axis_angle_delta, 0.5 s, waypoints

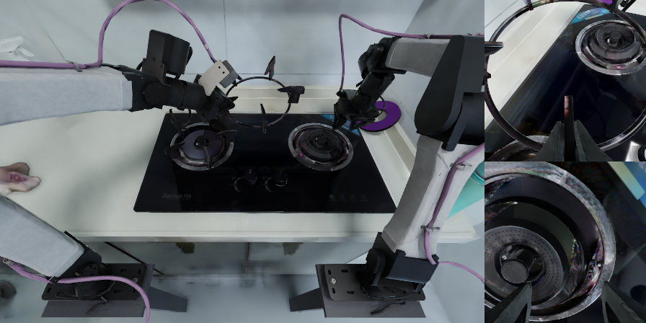R 426 -340 76, 8 8 -99, 3 -100 -8, 51. L 380 18 198, 45 -71 -54, -87 -48 -9, 5. Camera -63 -15 544, 60 0 -80, 0 -100 0

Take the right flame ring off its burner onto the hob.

right position: -0.9 0.5 -1.3; rotation: 0.34 0.90 0.28 3.6; gripper: 5.0
left position: -0.9 2.0 -1.6; rotation: -0.10 0.67 -0.73 2.8; gripper: 0.0
